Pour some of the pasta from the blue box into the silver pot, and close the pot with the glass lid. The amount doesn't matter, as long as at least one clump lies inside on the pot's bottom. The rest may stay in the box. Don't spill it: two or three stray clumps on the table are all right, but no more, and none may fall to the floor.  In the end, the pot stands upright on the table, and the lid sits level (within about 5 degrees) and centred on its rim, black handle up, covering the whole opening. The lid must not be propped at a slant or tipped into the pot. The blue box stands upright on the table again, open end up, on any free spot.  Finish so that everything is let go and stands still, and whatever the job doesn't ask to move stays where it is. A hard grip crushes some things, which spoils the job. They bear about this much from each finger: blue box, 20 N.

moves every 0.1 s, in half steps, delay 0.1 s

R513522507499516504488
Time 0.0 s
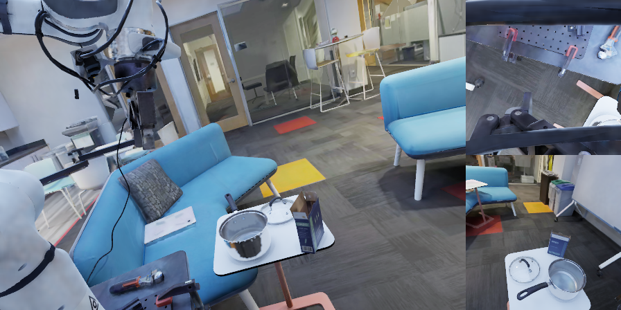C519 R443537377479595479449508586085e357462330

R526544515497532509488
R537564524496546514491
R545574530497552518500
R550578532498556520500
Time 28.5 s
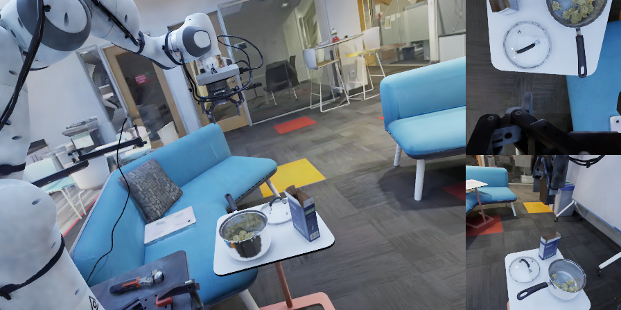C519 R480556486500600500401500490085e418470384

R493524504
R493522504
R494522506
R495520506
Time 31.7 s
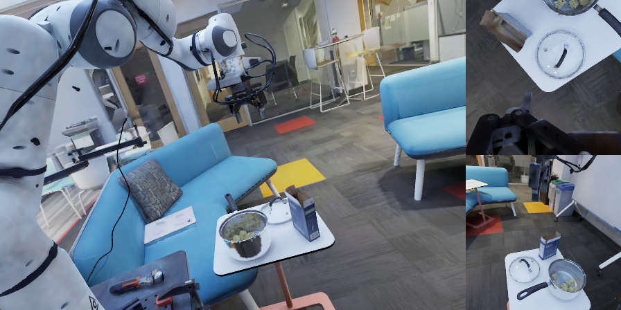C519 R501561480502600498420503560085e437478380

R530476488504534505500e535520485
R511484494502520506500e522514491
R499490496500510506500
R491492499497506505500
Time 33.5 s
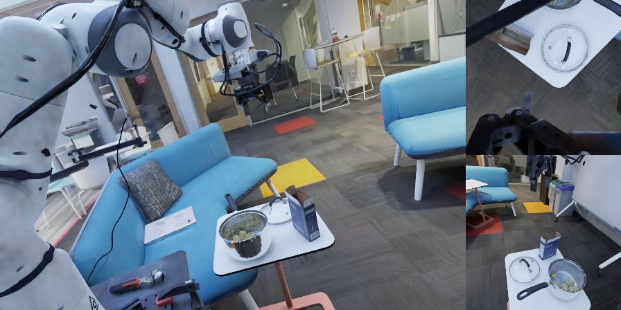C519 R507559479500600500433500574085e444483378

R536730562504520501500e560622557
R529698560506516500500e550608551
R520746563506518500500e548638560
R507776561504520499500e539662565
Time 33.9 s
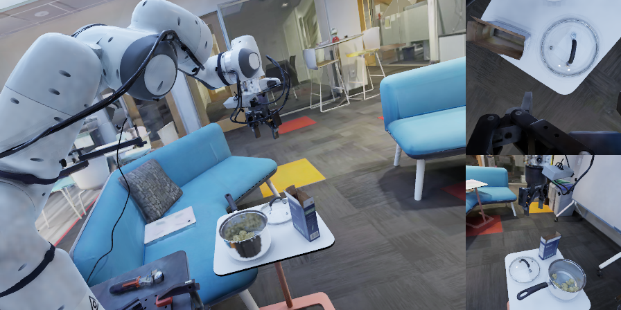C519 R510586483498600499439500579085e450495383

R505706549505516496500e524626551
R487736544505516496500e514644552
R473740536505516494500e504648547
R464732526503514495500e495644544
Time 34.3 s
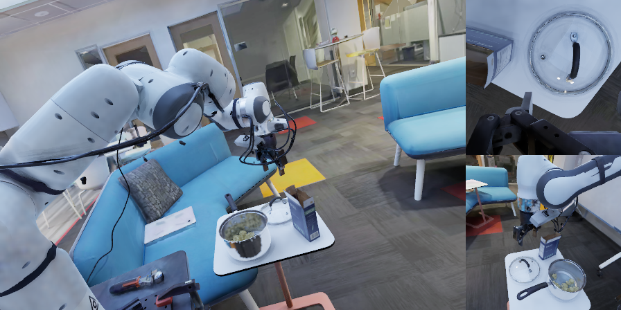C519 R507623487498600498446500584085e455515389

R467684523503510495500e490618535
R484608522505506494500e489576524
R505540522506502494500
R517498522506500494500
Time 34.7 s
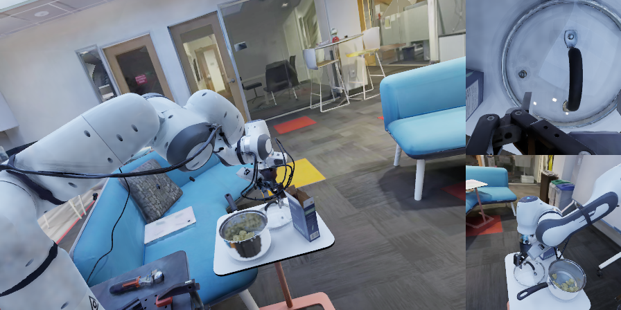C519 R500652488497600497451501587085e455532393

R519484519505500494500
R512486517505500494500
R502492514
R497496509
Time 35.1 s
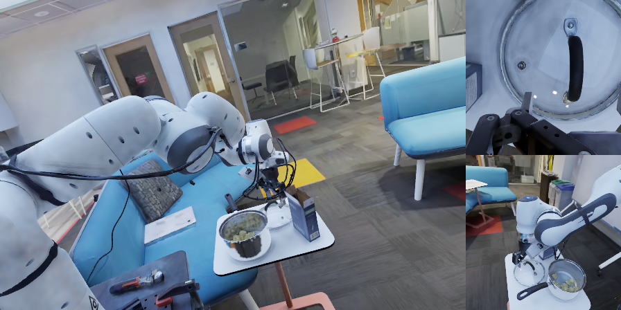C519 R503651489499600499452500588085e455533394

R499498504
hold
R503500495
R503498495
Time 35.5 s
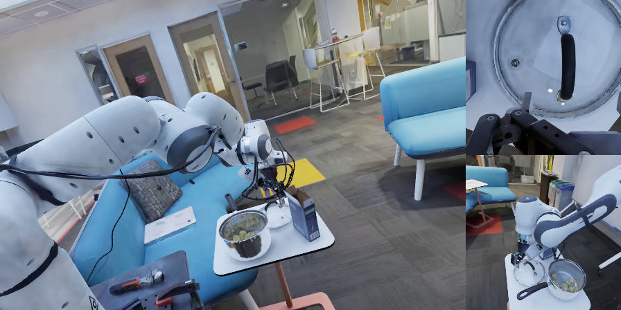C519 R502651491500600500451500587085e454533394

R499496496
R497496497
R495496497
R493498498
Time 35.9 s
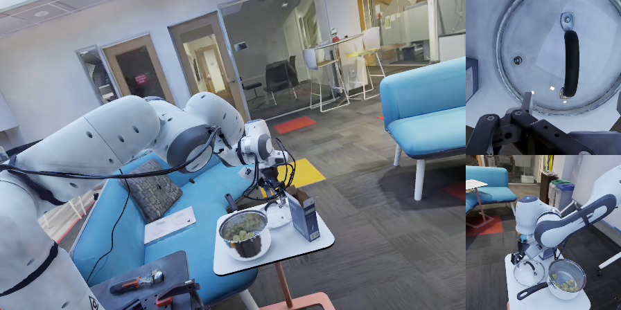C519 R503651491501600500451500587085e454533394

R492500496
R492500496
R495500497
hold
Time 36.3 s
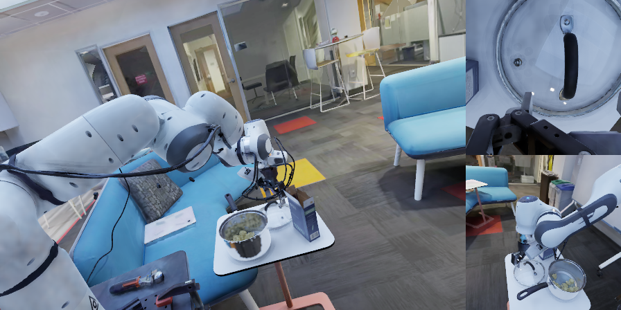C519 R503651490501600499451501587085e454533394

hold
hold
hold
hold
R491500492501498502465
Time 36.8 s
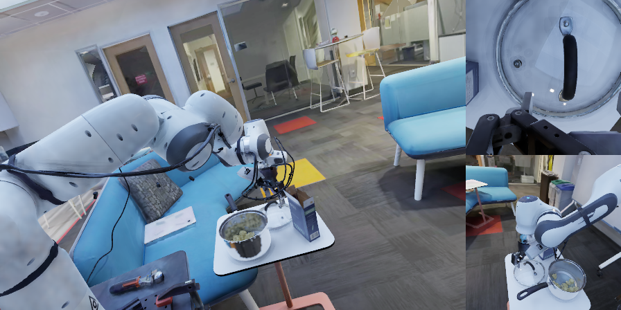C519 R502650490500600499452501587085e454532394

R483500485501498502465
R477500480501498502469
R477498480500498500479
R482496483499498498489
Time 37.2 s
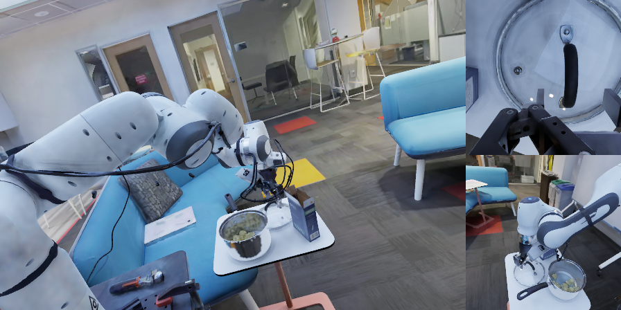C519 R500651489499600500451500587056e455530393

R484494484
R487494485
R487494485
R487496485
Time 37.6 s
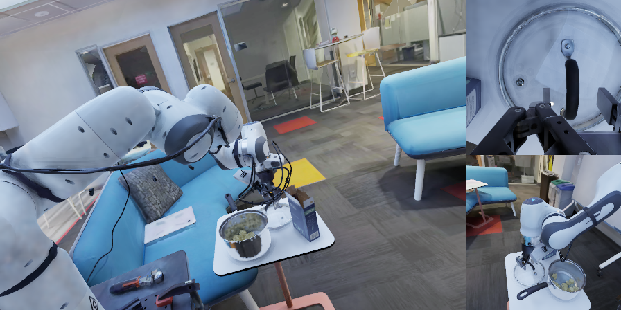C519 R497651487498600500451499587050e456527392

R493496490499496496500
R498496492
R501496497
R504496501
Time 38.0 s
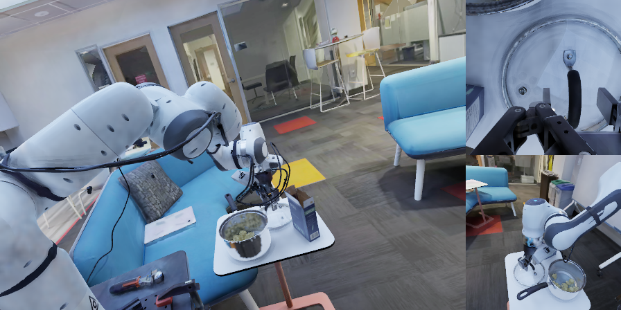C519 R496651485498600500451499587050e457525391

R505496503
R506496505
R505498503
R501498504
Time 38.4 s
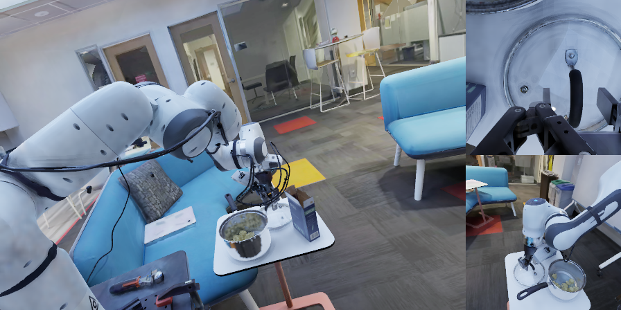C519 R496651485499600499450500587050e457525391

hold
R497500505
R497500503
R499500503
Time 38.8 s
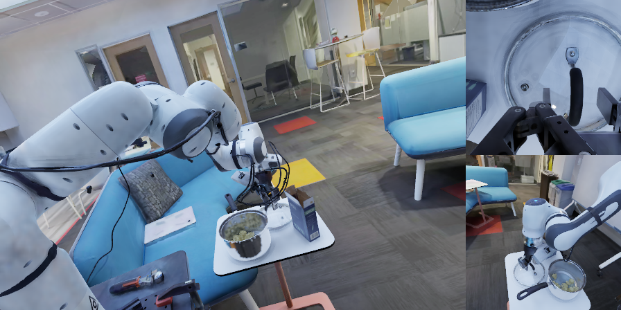C519 R496650485500600499449501586050e457524391

hold
hold
hold
R500502500501500502460
R500502500501500502460
